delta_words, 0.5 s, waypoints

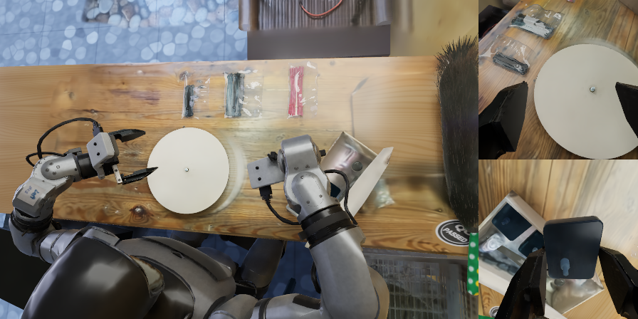R 6 613 56, 0 100 -1, -21 1 98, 46. L -311 583 101, 75 58 32, 39 -1 -92, 79. Camera 708, -18 97 13, 98 19 0

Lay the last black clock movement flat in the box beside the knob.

R right 37 up 8 near 2 cw 23 close 16 L right 0 tipaway 0 open 1
